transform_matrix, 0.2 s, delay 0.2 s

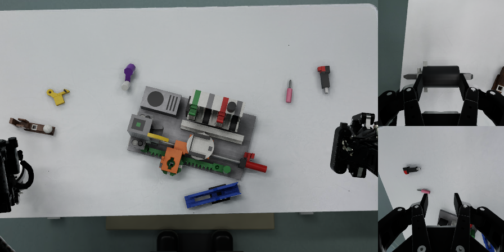R 371 -342 203, 35 0 -94, -93 11 -35, 48. L 301 466 85, -4 26 -97, 99 15 0, 59. Camera 186 27 1243, 21 0 -98, -1 -100 0
right matrix: -0.103 -0.931 0.350 0.371 -0.994 0.110 0.000 -0.342 -0.039 -0.348 -0.937 0.203; gripper: 0.048
left matrix: -0.144 0.989 -0.036 0.301 0.955 0.148 0.255 0.466 0.258 0.002 -0.966 0.085; gripper: 0.059

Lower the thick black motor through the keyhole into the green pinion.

right matrix: -0.104 -0.931 0.351 0.371 -0.994 0.111 0.000 -0.342 -0.039 -0.349 -0.936 0.204; gripper: 0.049
left matrix: -0.145 0.989 -0.040 0.299 0.954 0.151 0.259 0.468 0.262 -0.001 -0.965 0.086; gripper: 0.019
